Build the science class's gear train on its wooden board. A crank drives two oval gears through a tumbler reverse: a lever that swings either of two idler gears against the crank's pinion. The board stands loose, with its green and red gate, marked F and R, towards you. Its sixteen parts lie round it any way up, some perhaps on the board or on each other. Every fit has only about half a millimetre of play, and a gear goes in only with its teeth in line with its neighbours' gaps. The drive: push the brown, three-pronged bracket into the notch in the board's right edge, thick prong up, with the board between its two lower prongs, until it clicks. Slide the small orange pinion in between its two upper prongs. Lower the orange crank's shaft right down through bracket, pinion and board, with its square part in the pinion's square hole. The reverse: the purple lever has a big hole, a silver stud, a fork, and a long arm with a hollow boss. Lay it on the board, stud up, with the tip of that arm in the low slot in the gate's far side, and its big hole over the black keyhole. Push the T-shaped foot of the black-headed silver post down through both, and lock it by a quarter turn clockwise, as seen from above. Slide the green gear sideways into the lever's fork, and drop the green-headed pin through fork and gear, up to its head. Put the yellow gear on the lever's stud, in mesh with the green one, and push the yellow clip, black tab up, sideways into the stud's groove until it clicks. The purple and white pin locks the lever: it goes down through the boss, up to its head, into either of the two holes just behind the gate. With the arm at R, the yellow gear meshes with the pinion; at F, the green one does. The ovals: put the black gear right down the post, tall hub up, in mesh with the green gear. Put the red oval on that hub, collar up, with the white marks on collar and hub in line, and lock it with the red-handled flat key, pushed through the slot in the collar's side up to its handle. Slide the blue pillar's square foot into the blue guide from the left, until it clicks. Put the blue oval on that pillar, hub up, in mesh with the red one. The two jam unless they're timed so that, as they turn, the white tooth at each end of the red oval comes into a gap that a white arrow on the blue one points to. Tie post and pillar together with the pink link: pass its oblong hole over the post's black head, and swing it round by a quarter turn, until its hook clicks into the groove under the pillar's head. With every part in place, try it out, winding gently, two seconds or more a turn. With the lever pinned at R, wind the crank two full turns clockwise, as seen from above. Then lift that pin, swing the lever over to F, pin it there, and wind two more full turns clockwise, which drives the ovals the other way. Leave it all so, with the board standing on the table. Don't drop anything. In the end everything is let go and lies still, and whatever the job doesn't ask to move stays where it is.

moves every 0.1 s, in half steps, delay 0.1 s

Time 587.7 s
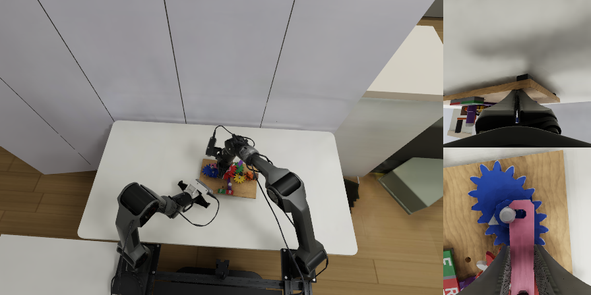C561 R499755367477597506523499597019 L481769348546566559422499562000

R501502494502492502490 L463570445472502522500
R501500494500492500490 L463570445472502522500
R501500494500492498490 L463568445472502522500
R503500494500494498490 L463568445472502522500
R501498496502494500490 L463570445472502522500
R501498496502494500490 L463572445472502522500
R501500496 L463572445472502524500
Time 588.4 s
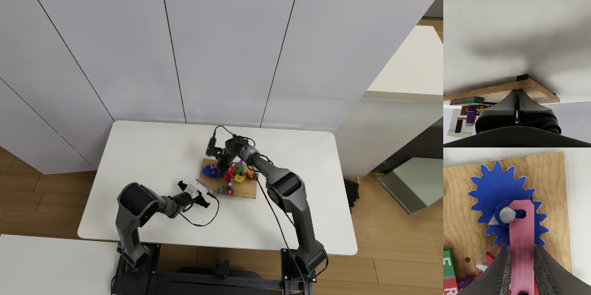C561 R499755367477597507522499598019 L481769348546566559422499562000

R503500496 L463570445472502522500
L463570445472502522500
L463570445472502522500
L463568445472502522500
L463568445472502522500
